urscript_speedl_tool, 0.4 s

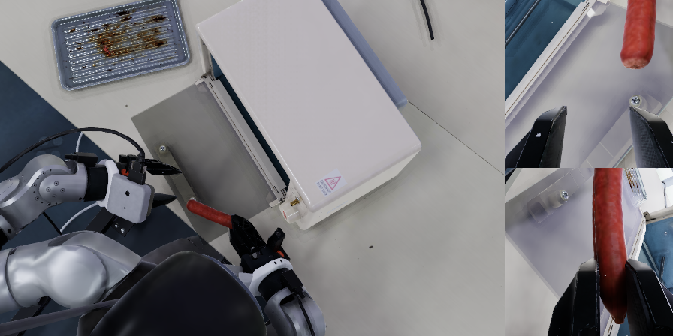R -24 828 141, -51 37 78, 22 -82 53, 12. L -115 823 198, 82 57 11, -23 49 -84, 35. Camera 919, 0 97 26, 100 0 0

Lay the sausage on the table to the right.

speedl(in_tool([-0.052, -0.016, -0.120, 0.01, -0.14, 0.41]), a=5) # right
rq_move(234) # right
speedl(in_tool([-0.097, -0.100, -0.035, 0.11, -0.21, -0.30]), a=5) # left
rq_move(191) # left
